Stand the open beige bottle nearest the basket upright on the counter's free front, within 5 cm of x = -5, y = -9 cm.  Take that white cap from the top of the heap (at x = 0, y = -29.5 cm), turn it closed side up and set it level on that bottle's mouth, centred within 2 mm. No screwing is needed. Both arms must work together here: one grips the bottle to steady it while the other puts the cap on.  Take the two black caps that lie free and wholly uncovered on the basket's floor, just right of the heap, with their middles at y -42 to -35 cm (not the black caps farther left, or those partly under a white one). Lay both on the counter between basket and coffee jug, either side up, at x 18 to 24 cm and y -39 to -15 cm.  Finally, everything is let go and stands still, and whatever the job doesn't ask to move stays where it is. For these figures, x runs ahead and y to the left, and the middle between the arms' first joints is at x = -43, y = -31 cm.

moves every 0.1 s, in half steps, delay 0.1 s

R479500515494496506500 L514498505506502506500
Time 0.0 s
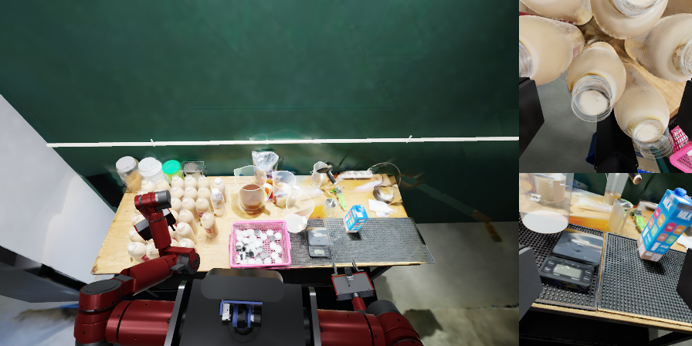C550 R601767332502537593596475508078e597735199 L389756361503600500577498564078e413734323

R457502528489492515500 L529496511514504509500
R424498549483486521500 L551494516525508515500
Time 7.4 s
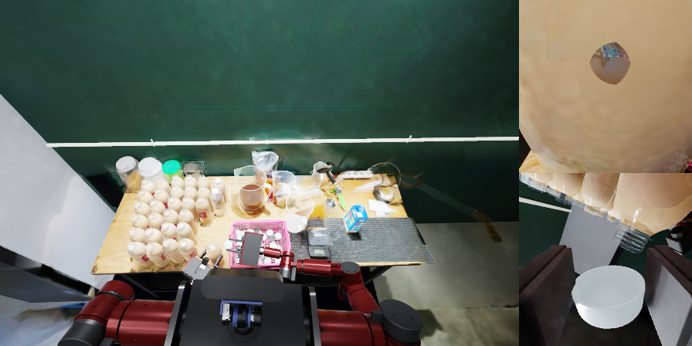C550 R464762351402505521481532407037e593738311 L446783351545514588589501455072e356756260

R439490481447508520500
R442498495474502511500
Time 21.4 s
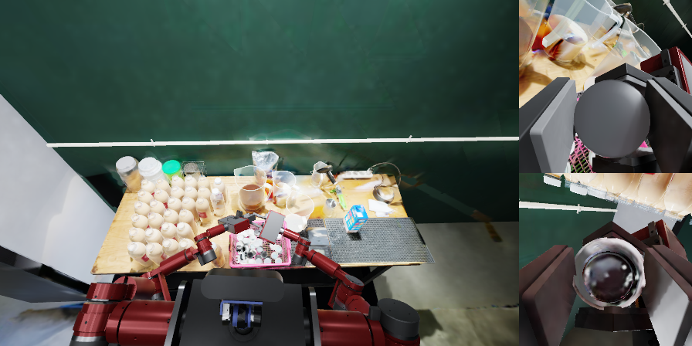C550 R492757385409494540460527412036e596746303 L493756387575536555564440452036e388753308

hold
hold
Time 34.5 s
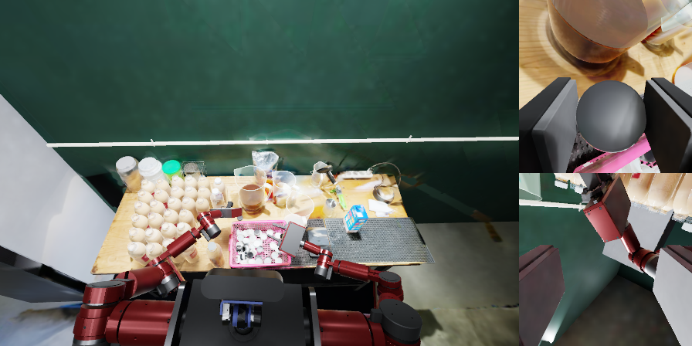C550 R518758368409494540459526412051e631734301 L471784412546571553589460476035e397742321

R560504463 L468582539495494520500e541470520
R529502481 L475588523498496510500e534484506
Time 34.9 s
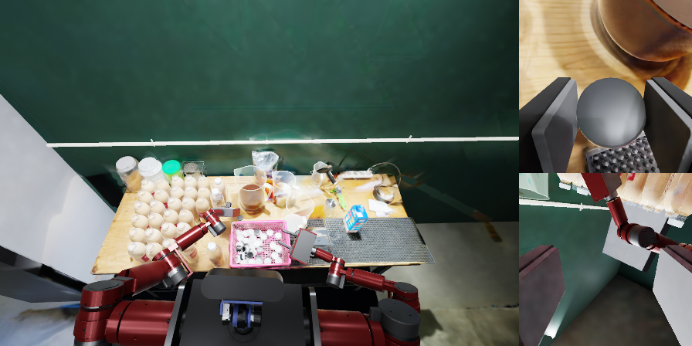C550 R528758361409494541459526413051e640733293 L464802420535577553594471480035e405736325

L490546504
L496530502
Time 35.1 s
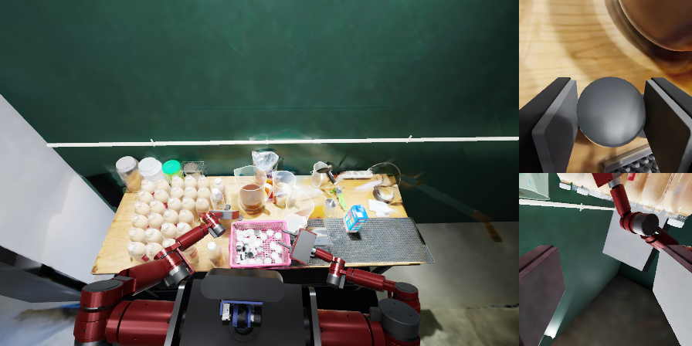C550 R528758361409495541459526413051e640733293 L463809421535577553594471480035e407735326

L498520502
L500508502498500500514
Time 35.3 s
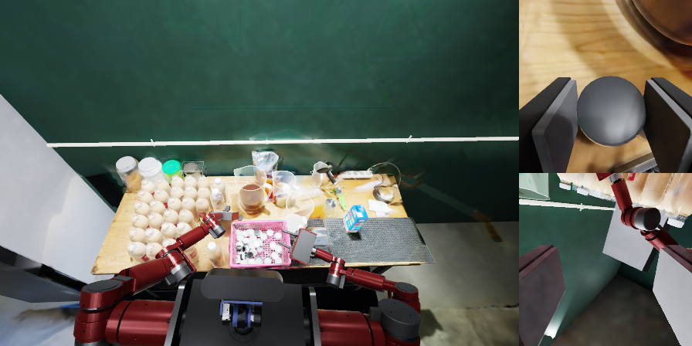C550 R528758361409495541459526413051e640733293 L462812421535577553594471480035e408733327

L500500500498500500511
hold
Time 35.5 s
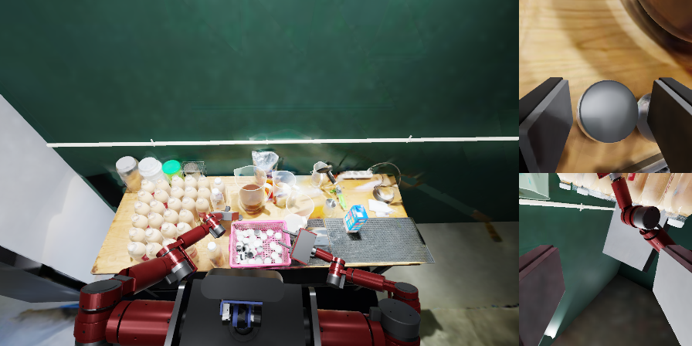C550 R528758361409495541459526413051e640733293 L462813421535578552594471480045e409732328

hold
hold
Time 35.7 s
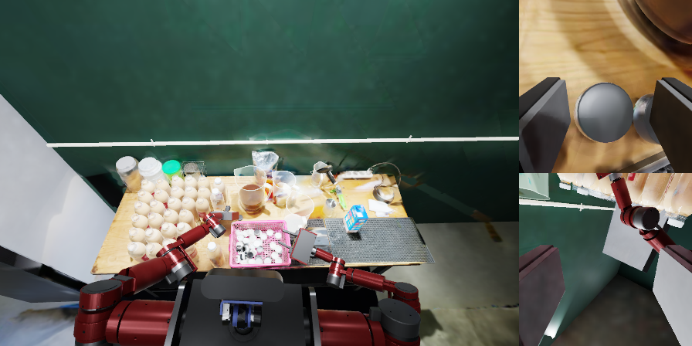C550 R528758361409495541459526413051e640733293 L463812421535578552594471480046e409732328

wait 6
L498488498
L496476496
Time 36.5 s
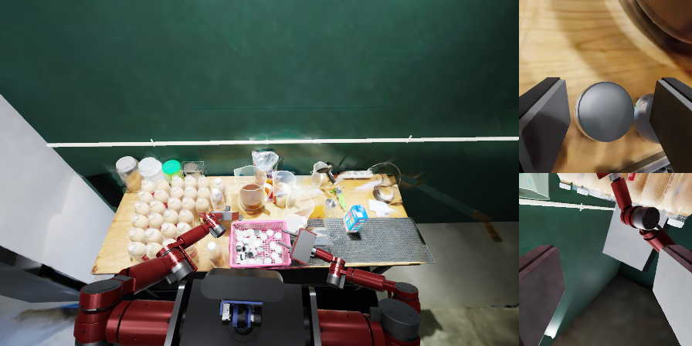C550 R528758361409495541459526413051e640733293 L462812421535578552594471480046e409732328

L496454490
L497434486
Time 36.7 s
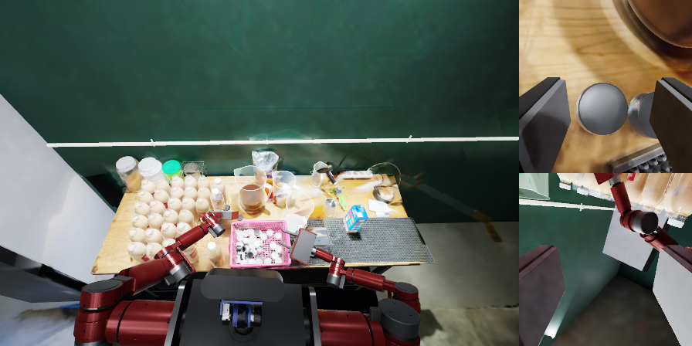C550 R528758361409495541459526413051e640733293 L462808421535578552594471481046e406735326

L505410484
L511390479
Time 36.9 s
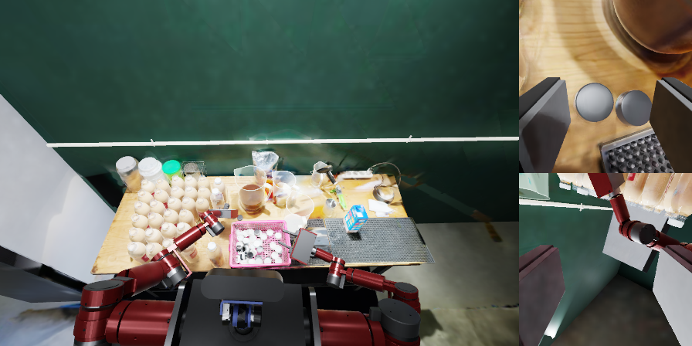C550 R528758361409495541459526413051e640733293 L462800419535578552594471481046e402738324

L513408485
L510432490
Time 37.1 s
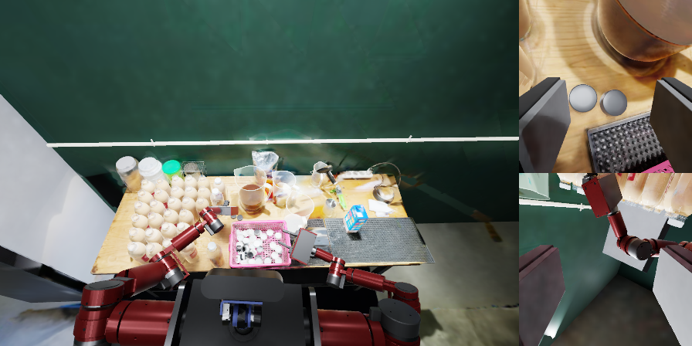C550 R528758361409495541459526413051e640733293 L463789417535578552594471481046e400739324

L506466496e508502496
L502490502e508504496
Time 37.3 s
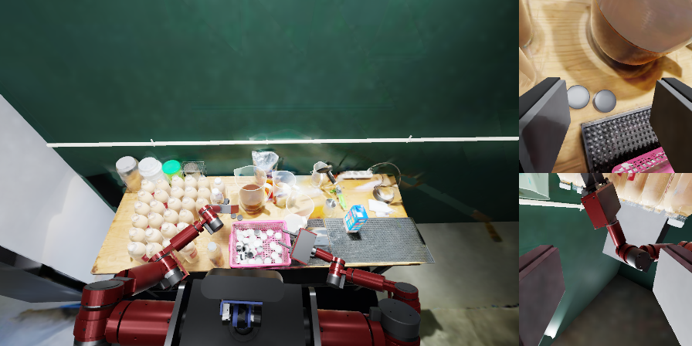C550 R528758361409495541459526413051e640733293 L464783416535578552594471480046e400739324

hold
hold
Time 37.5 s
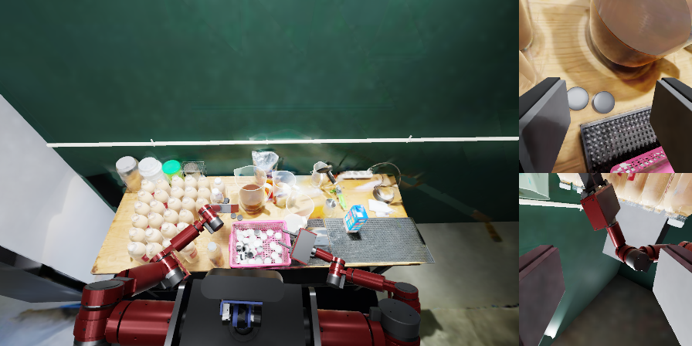C550 R528758361409495541459526413051e640733293 L464783416535578552594471480046e401739324

hold
hold
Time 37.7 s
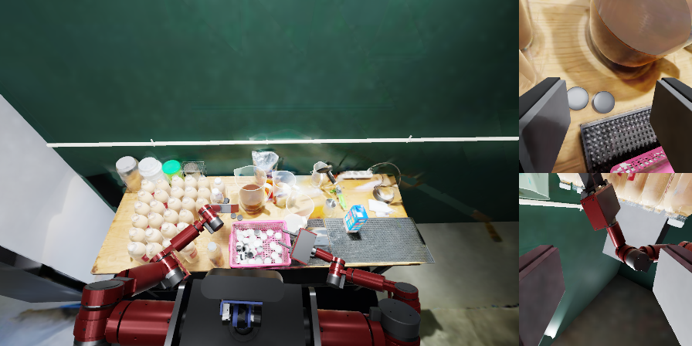C550 R528758361409495541459526413051e640733293 L464783416535578552594471480046e401739324

hold
hold
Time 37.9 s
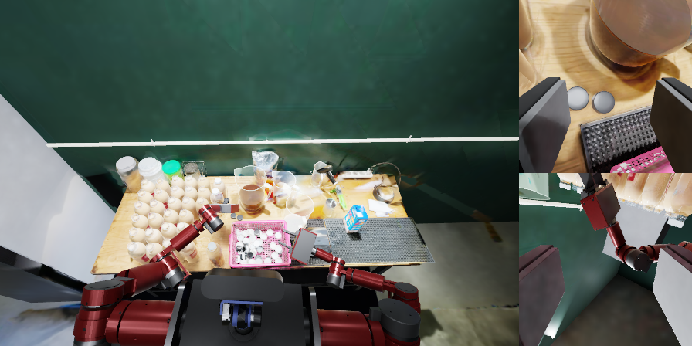C550 R528758361409495541459526413051e640733293 L464783416535578552594471480046e401739324

hold
hold
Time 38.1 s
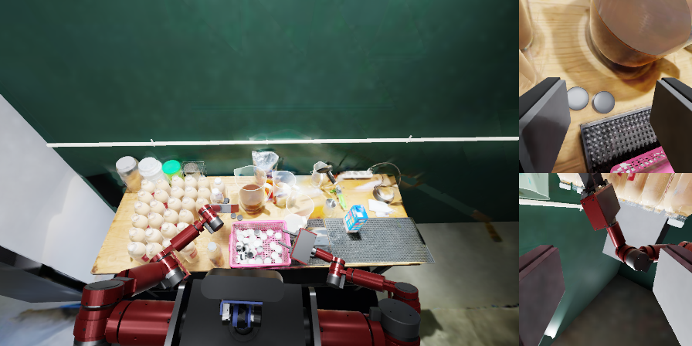C550 R528758361409495541459526413051e640733293 L464783416535578552594471480046e401739324

hold
hold
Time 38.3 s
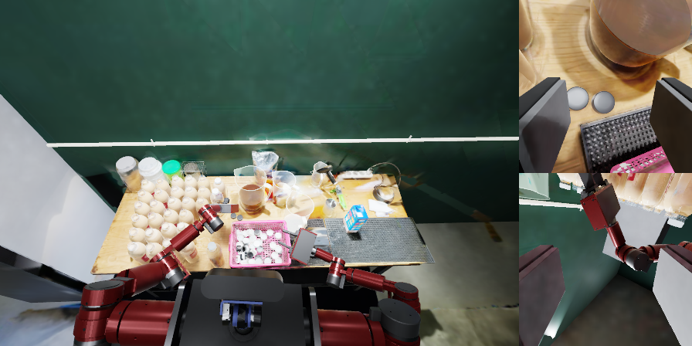C550 R528758361409495541459526413051e640733293 L464783416535578552594471480046e401739324

hold
hold
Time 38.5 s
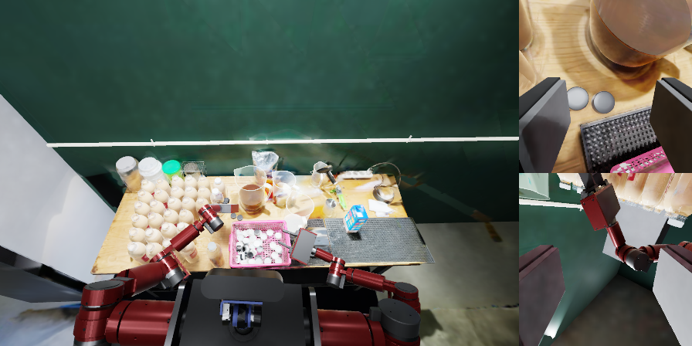C550 R528758361409495541459526413051e640733293 L464783416535578552594471480046e401739324

hold
hold
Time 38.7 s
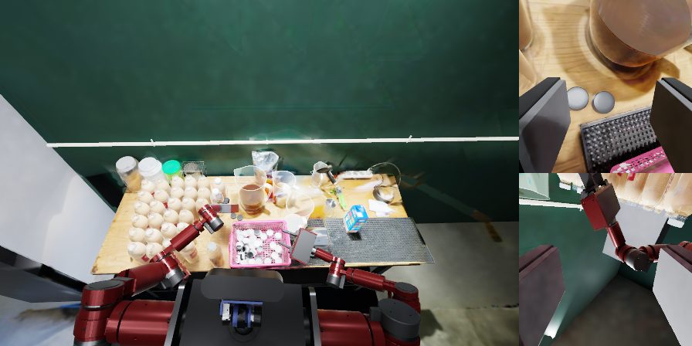C550 R528758361409495541459526413051e640733293 L464783416535578552594471480046e401739324

done
